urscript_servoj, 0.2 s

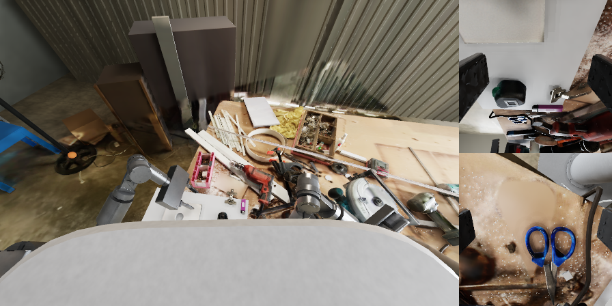R joints 128 -73 -138 -116 53 127 -122, 182 -231 88, -10 -3 -99, -22 98 0, 92. L joints -96 -89 126 -120 -31 108 -132, 348 168 110, -7 -46 -88, 99 -15 -1, 72. Torso joints 428. Base. Camera 62 1 833, 61 -1 -79, -1 -100 0
servoj([2.2317, -1.2811, -2.4151, -2.0324, 0.9236, 2.2157, -2.1322]) # right
rq_move(4) # right
servoj([-1.6827, -1.5552, 2.1928, -2.0933, -0.5407, 1.8858, -2.2983]) # left
rq_move(59) # left
set_torso([0.428])
set_base([0.000, 0.000, 0.0000])

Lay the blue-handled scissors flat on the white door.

servoj([2.2478, -1.3041, -2.3912, -2.0240, 0.9466, 2.2520, -2.1322]) # right
rq_move(60) # left
set_base([0.000, 0.000, -0.0002])
